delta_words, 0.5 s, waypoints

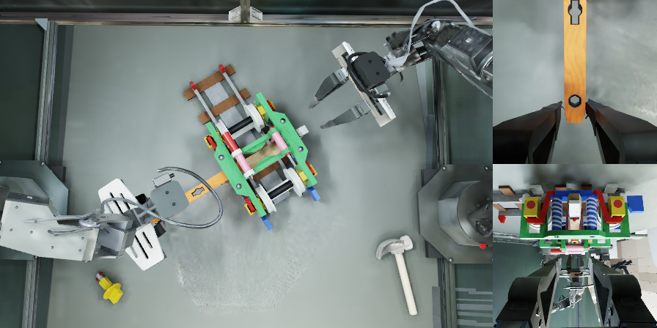R 137 685 175, -74 50 -45, 51 0 -86, 35. L -165 740 -7, 22 97 14, 52 1 -85, 20. Camera 845, 1 99 13, 100 -1 0

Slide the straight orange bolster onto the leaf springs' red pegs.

R down 1 tipaway 0 open 2 L right 12 up 1 away 8 ccw 1 tipright 1 close 20
